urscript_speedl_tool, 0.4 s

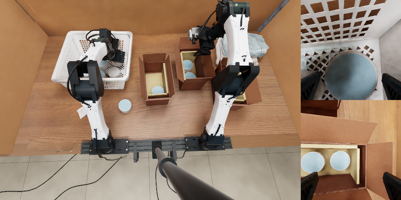R 228 584 503, -41 90 18, -5 -22 98, 90. L -216 742 545, 6 92 38, 99 0 -17, 90. Camera 790, 0 94 34, 100 0 0

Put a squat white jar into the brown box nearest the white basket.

speedl(in_tool([0.000, 0.000, 0.000, 0.00, 0.00, 0.00]), a=5) # right
rq_move(2) # right
speedl(in_tool([0.001, 0.000, -0.001, 0.00, 0.00, 0.00]), a=5) # left
rq_move(1) # left
